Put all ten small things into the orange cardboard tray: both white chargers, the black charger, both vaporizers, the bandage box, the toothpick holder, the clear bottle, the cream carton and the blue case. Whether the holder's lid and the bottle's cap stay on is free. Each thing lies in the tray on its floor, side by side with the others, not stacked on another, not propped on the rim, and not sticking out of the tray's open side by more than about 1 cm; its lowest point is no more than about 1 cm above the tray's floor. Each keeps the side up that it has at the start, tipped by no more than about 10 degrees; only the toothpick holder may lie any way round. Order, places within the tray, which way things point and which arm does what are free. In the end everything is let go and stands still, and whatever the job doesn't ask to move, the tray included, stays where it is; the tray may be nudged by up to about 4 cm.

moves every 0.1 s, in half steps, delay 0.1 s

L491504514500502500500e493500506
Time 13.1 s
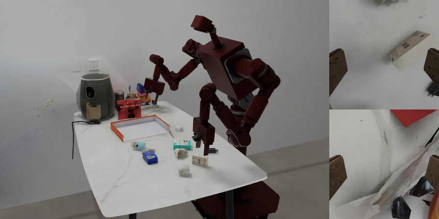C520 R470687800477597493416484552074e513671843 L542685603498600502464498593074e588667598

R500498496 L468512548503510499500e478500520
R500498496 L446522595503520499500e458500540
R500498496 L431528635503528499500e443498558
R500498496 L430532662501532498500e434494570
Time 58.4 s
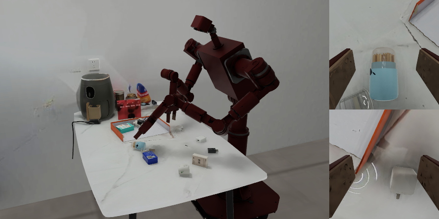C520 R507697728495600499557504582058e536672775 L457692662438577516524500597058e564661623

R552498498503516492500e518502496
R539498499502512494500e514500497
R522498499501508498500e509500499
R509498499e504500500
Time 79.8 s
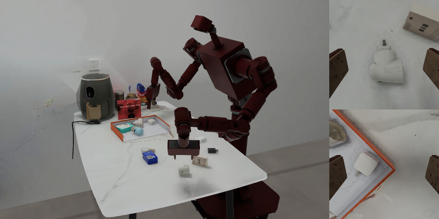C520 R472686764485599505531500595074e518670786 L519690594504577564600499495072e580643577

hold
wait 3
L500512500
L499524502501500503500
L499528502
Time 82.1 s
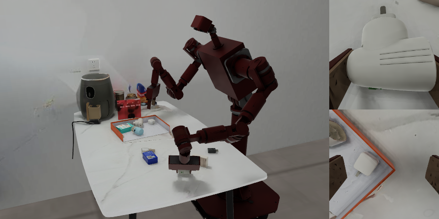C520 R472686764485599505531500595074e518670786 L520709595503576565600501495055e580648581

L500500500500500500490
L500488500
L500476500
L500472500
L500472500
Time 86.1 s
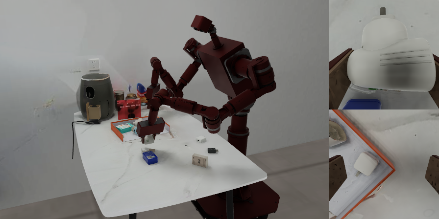C520 R472686764485599505531500595074e518670786 L471698661481590539589499546055e551639607

L469490659506488513490e466482570
L482486660509490512490e471484568
L495488654511492510490e476484566
L506486647511496510490e481486563
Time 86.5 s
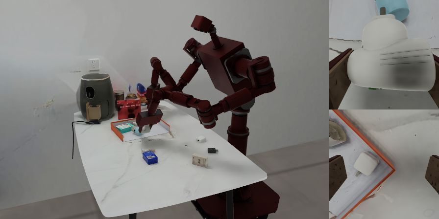C520 R472686764485599505531500595074e518670786 L465696694470586541583503555055e545635621

L514486635512498509490e485486558
L520488625513498505490e487486553
L524490609511500504490e491488548
L524490592511500504490e494490538
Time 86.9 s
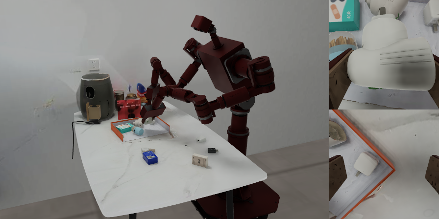C520 R472686764485599505531500595074e518670786 L469693724464580548581502558055e541632633

L522492572510502502490e495492530
L518496549506502500490e496494522
L512498530e499496515
L504498512e500498506
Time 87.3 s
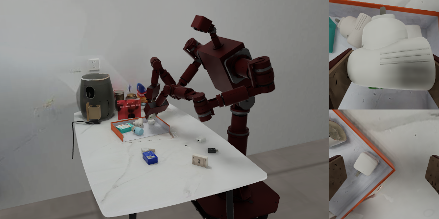C520 R472686764485599505531500595074e518670786 L473692735464577552582500558055e540631638

hold
hold
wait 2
L500512500
L500524500
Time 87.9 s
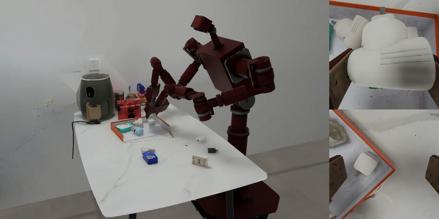C520 R472686764485599505531500595074e518670786 L473692736464577552582499558055e541631639

L500530500
L500530500
L502524501
L502524501
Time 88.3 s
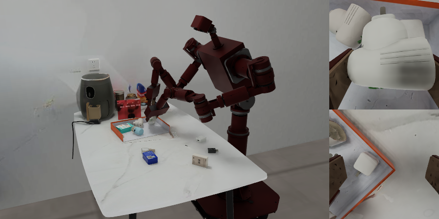C520 R472686764485599505531500595074e518670786 L473698736464577552582499558055e542634641

L502528501
L502528501501500503490e502504501
L500528500e502502501
L499524497
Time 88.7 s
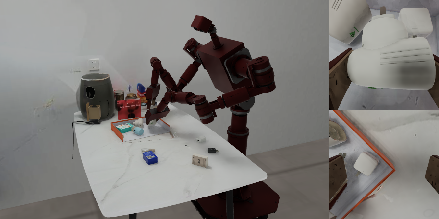C520 R472686764485599505531500595074e518670786 L473704737463577553582500557055e543635642

L500518500
L500514500
L500510500
L500508500
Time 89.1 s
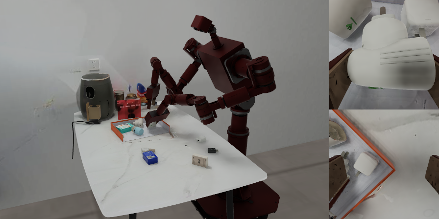C520 R472686764485599505531500595074e518670786 L473707736462576553582500558055e543637642

L500504500500500500514
L502502501500500500509
hold
hold
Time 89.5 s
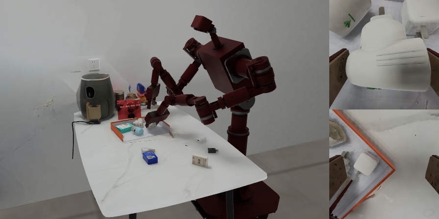C520 R472686764485599505531500595074e518670786 L473708736463576553582500558064e543637642

hold
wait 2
L500488500
L500476500
L498472499
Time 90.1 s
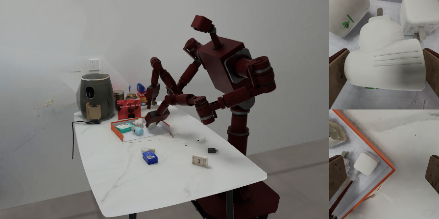C520 R472686764485599505531500595074e518670786 L473707736463576553582500557064e543636642

L498472499e488474491
L500478500e489476494
L499478497
L498474499
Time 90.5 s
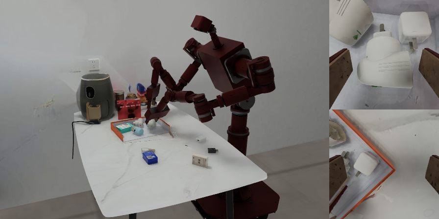C520 R472686764485599505531500595074e518670786 L473701736462576553582501557064e541632640

L498472499
L500470500
L501480498
L498488499500500500510
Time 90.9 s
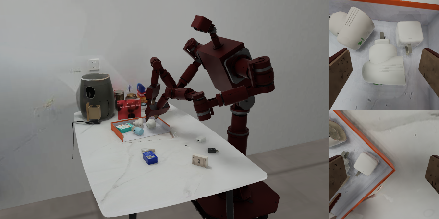C520 R472686764485599505531500595074e518670786 L473696736462576552582501557064e540629639

L500490500500500500510
L500494500
hold
hold
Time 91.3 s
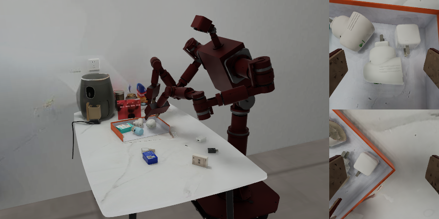C520 R472686764485599505531500595074e518670786 L473694736463576553582501557073e539629639

hold
L498500495e501500498
L490498481e501504492
L483496466498498499500e504508484
L474498448e505510476
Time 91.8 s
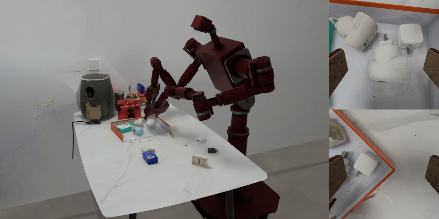C520 R472686764485599505531500595074e518670786 L472694734462576552582501557073e540629637

L468498431499498497500e508514467
L465500415497498497500e511518459
L468504401e515520454
L470506389500498496500e517524447
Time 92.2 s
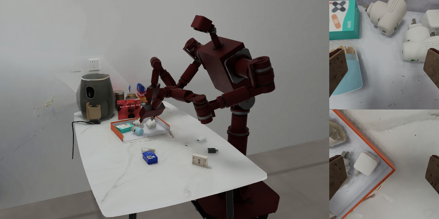C520 R472686764485599505531500595074e518670786 L465693718463578551582502557073e542632630

L475508376500500496500e523526444
L486510371500502494500e526526441
L494512366502502494500e530526441
L501512364504504495500e535528440
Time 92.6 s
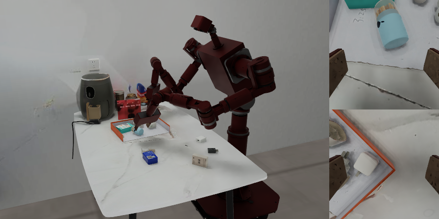C520 R472686764485599505531500595074e518670786 L461695692466579551583500556073e547637618

L510514363506504496500e538528442
L519512366509506499500e541526440
L528512372510508502500e544526444
L531508379510506502500e545522448
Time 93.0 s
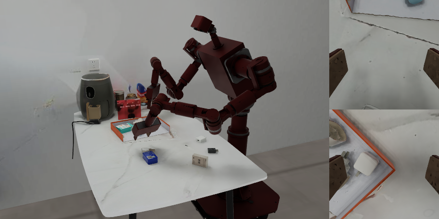C520 R472686764485599505531500595074e518670786 L463697664470577556586496551073e555643605

L535506387511506504500e543520454
L538502397511508506500e543518458
L538500408510506508500e539516463
L535498421510506508500e538512467
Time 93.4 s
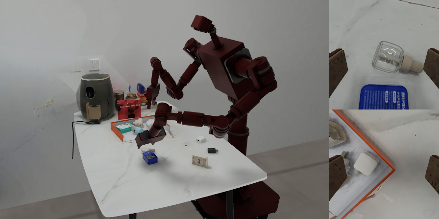C520 R472686764485599505531500595074e518670786 L471697641470571564589497546073e563647596

L533498433508504507500e531510473
L526494448508504507500e527508480
L520498463506502507500e518506485
L512498479e512504491
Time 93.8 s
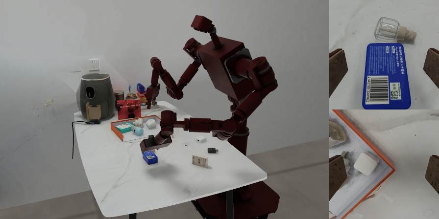C520 R472686764485599505531500595074e518670786 L477697628469566569591499542073e569649591

L505500491e503500497
hold
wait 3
L500512500
L500524500502502501500
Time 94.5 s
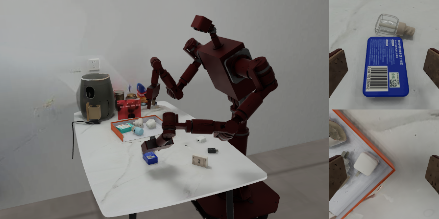C520 R472686764485599505531500595074e518670786 L478697626468565569590499543073e571650590

L501528503
L501528503
L500528500
L500528500
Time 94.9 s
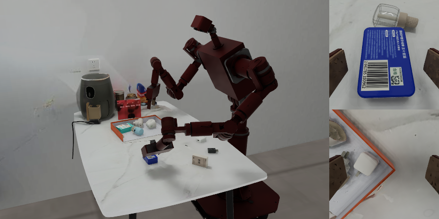C520 R472686764485599505531500595074e518670786 L478703626468564570591500541073e570650591

L499526502
L499522502
L499518502
L499510502500500500472
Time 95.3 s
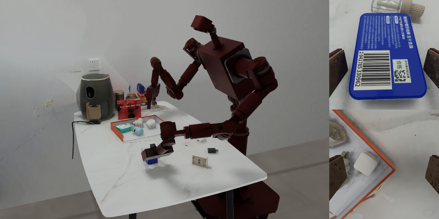C520 R472686764485599505531500595074e518670786 L478708626468564570591500542073e569651593

L500502500499500502472
L500500500499500502490
L501502503500500500491
L502502501501500498491
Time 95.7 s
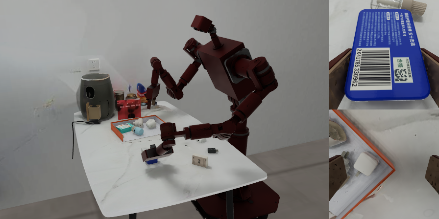C520 R472686764485599505531500595074e518670786 L478709626468564570591500542056e569651594

L500488500
L500476500
L500472500
L501472498
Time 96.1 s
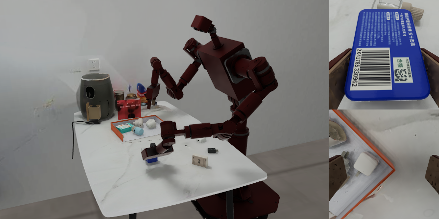C520 R472686764485599505531500595074e518670786 L478706626468564570591500542056e570651593

L500472500
L500474500
L500474500
L501472498
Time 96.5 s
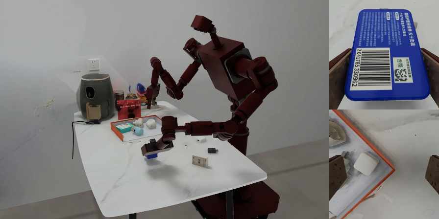C520 R472686764485599505531500595074e518670786 L478700626468564570591500542056e571650591

L501472498
L500472500
L500470500
L500474500
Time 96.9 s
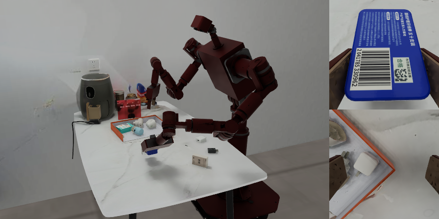C520 R472686764485599505531500595074e518670786 L478694626468564570591500542056e571649589

L500486500
hold
hold
hold
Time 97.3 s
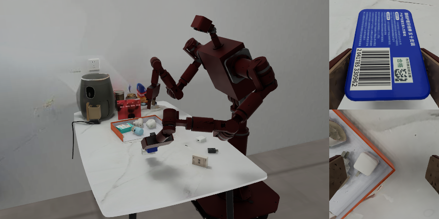C520 R472686764485599505531500595074e518670786 L478692626468564570591500542056e571648589

L497502503e499500502
L488508515497496497490e492502510
L474516531495490492490e484502520
L461522548493488491490e474502531
L455524560493486491490e467502539
L446522572493482491490e463500548
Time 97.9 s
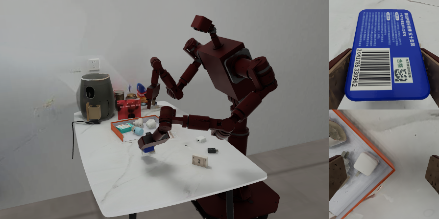C520 R472686764485599505531500595074e518670786 L472695633467569565587496549056e567648593

L441518585492480493490e458498555
L437510596491480495490e456496561
L436502604494480500490e457494565
L437490613497480503490e460492568
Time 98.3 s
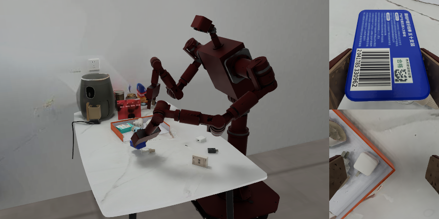C520 R472686764485599505531500595074e518670786 L459698651461574555578494563056e559648605

L442480617498482506490e464490570
L447470621500486511490e466488569
L456464620502488511490e471488566
L464460615505490510490e477488562
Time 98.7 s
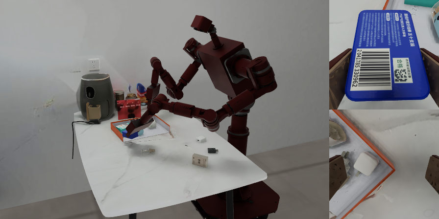C520 R472686764485599505531500595074e518670786 L447694676450572549569498573056e552646619

L474458606506494513490e482490555
L482462589507496511490e489492543
L488472568504498508490e490492533
L494482540e495494519
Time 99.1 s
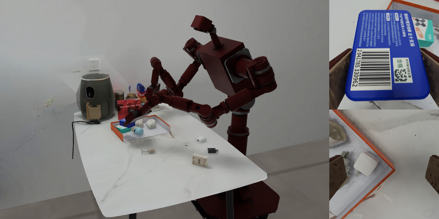C520 R472686764485599505531500595074e518670786 L442686696443566549565500576056e548644629

L499492515e498498506
hold
hold
hold
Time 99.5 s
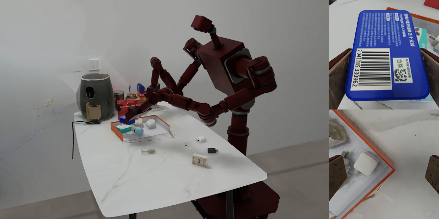C520 R472686764485599505531500595074e518670786 L441684700442565549565500576056e547644631

hold
L500512500502500501490
L500524500
L502532501
L500530500
L501528503e500498496
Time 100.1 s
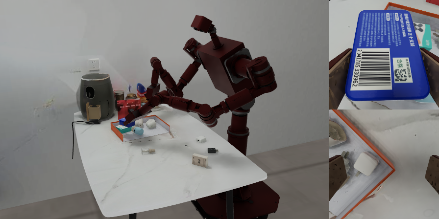C520 R472686764485599505531500595074e518670786 L441689699441564549565500576056e548645632

L502528501e498496493
L499528497
L498520499
L502520501
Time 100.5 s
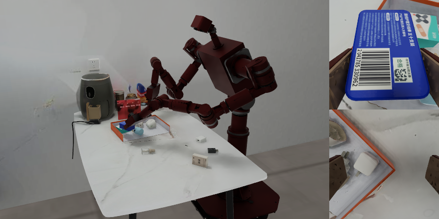C520 R472686764485599505531500595074e518670786 L441694699442564549565500576056e548645632

L502526501502498501490
L500530500
L501530503e496494500
L501528503e494490500
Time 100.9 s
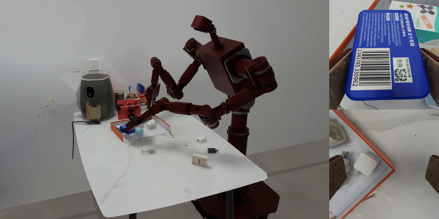C520 R472686764485599505531500595074e518670786 L441700700441564550564500577056e549647634

L499526497
L501528498
L500520500
L499514502
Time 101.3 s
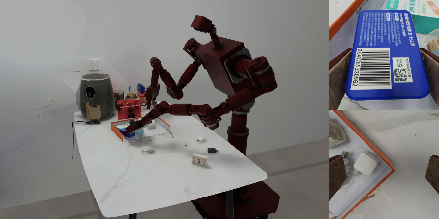C520 R472686764485599505531500595074e518670786 L441705700441564549564500577056e549646635

L501510503
L502510501
L500508500e494490498
L500504500501500498514e492490497
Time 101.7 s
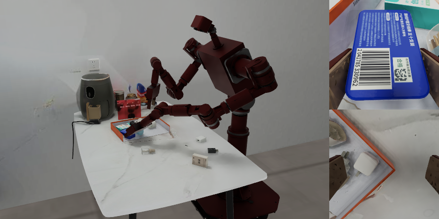C520 R472686764485599505531500595074e518670786 L441707700441564550564500577056e549646636

L499500497500500500510
hold
hold
hold
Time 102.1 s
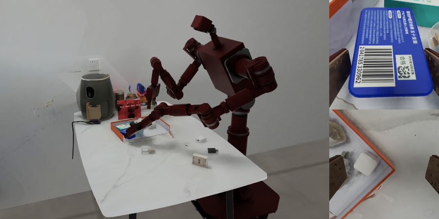C520 R472686764485599505531500595074e518670786 L441708700441564549564500577065e548645635

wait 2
L500490500
L500476500
L501472498
L499472497
L498472499
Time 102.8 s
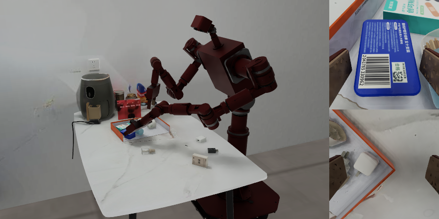C520 R472686764485599505531500595074e518670786 L442704700441564550564499577065e548644633

L500470500e490480479
L500470500e489478477
L497480497
L499480497500500500488
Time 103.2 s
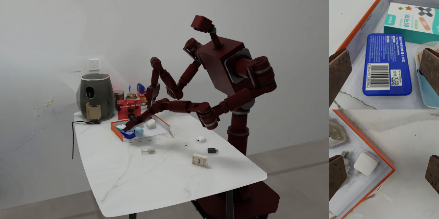C520 R472686764485599505531500595074e518670786 L441698700441564549564500577065e546641629

L501474498500500500488
L500470500
L498472499
L498472499
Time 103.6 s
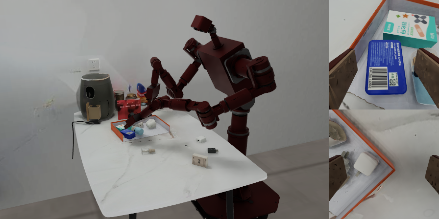C520 R472686764485599505531500595074e518670786 L442693700441564550564499577054e545639627

L501472498
L500482500e493482489
L498494499e494486493
hold
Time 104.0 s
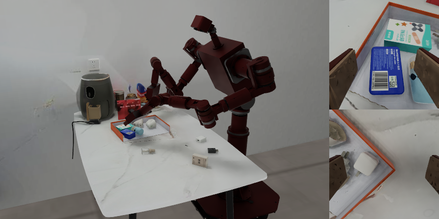C520 R472686764485599505531500595074e518670786 L441688700441564549564500577054e544637625

hold
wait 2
L503502499e500500500
L511506500496504499500e501500496
L520510499492510497500e500500496
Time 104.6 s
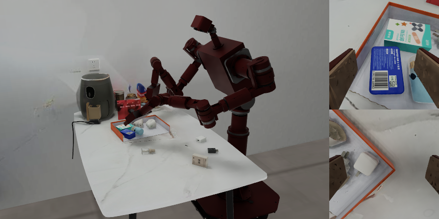C520 R472686764485599505531500595074e518670786 L442688699441564549564500577054e544636624

L530516498489514494500e501500492
L542520496486518493500e502500488
L553522496484522492500e504500484
L562524493484526492500e505500481
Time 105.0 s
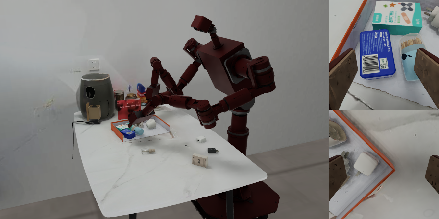C520 R472686764485599505531500595074e518670786 L449693699450571550573504568054e545636622

L573524493482532491500e506500479
L583524490480538491500e506500479
L593522490480544491500e506500477
L603518487483548489500e507500475
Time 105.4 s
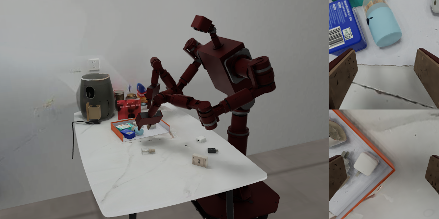C520 R472686764485599505531500595074e518670786 L466698697469581549589507545054e546636618

L611512483483552489500e508500473
L616506479484558490500e508498473
L620500474489562490500e510498472
L627494468491564490500e511500470
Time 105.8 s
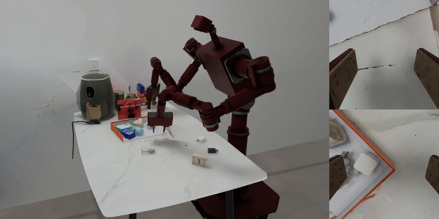C520 R472686764485599505531500595074e518670786 L490700693495588547600503504054e547636613

L627488461493566489500e511500470
L625484454495566490500e512498473
L623478449500568489500e512498473
L618474445502568490500e512498474
